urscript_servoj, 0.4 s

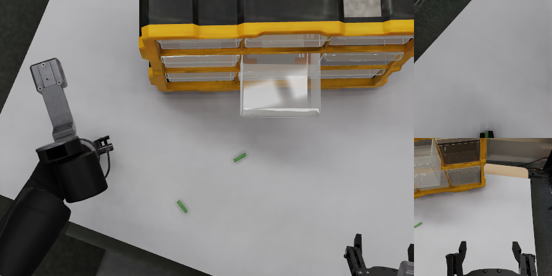R joints -60 11 2 -127 6 12 3, 251 -214 172, 79 13 -60, 16 -99 -1, 70. L joints 22 11 7 -99 -68 34 59, 256 278 10, 20 16 -97, 63 -77 0, 5. Camera 166 27 1127, 16 6 -99, 34 -94 0
servoj([-1.0504, 0.1989, 0.0352, -2.2116, 0.1002, 0.2151, 0.0495]) # right
rq_move(0) # right
servoj([0.3795, 0.1999, 0.1150, -1.7248, -1.1814, 0.5988, 1.0350]) # left
rq_move(239) # left

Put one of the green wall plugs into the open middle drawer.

servoj([0.4189, 0.1879, 0.0908, -1.8583, -1.2242, 0.6507, 1.1340]) # left
rq_move(255) # left
